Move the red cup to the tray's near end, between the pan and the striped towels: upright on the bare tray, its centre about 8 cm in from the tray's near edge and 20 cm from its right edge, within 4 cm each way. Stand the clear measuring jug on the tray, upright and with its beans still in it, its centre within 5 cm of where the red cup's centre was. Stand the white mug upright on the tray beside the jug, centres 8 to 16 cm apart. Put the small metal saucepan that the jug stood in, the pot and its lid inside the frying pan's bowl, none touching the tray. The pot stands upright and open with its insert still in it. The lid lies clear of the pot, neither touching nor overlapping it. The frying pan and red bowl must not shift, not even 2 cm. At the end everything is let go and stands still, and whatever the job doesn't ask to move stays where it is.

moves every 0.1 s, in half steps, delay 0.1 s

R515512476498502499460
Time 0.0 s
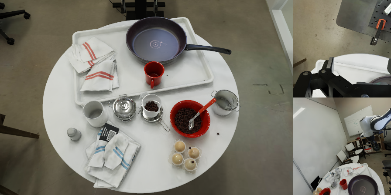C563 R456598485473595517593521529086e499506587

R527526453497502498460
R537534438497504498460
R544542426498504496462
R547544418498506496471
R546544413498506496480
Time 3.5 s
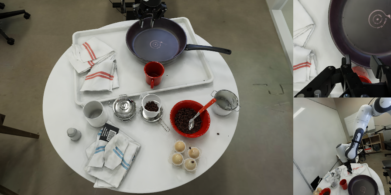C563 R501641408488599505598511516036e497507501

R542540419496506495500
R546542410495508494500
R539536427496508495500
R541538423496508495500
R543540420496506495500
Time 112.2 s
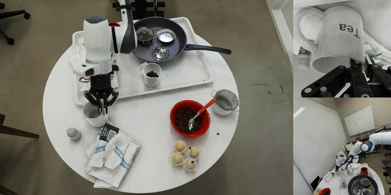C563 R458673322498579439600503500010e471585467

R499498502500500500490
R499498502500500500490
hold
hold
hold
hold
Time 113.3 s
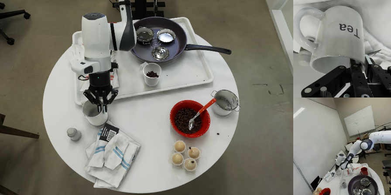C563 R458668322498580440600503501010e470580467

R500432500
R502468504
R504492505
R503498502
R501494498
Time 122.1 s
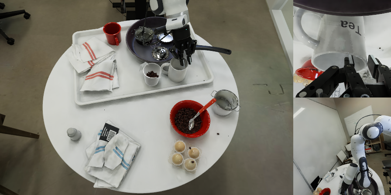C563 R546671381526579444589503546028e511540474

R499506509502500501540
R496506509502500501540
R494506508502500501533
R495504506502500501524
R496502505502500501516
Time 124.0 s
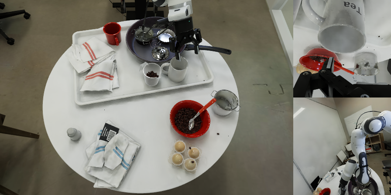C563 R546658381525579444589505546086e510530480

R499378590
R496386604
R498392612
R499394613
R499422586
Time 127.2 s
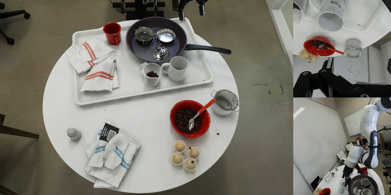C563 R547628402525580445589504546086e504504507

hold
hold
hold
hold
hold
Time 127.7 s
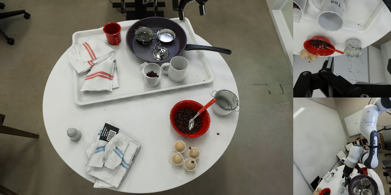C563 R547628402525580445589503546086e504504507

done
